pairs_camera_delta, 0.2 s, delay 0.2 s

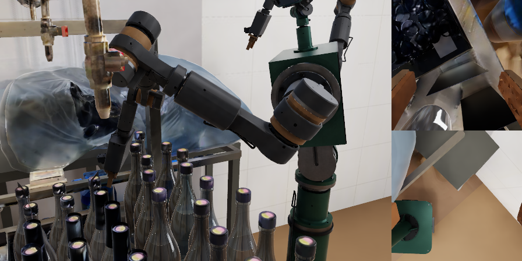R 237 -367 1609, -36 85 39, 32 -28 91, 72. L -251 145 1112, -28 90 32, 4 -33 94, 51. Base. Head 34 40. Camera 606, 0 -95 -31

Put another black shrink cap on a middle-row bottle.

R: position x=+0 y=+0 z=+0 | L: position x=+4 y=+36 z=+12 grip=-1 | base forward=+0 left=+0 turn_left=+0.0 | head pan=-0.1 tilt=+0.0
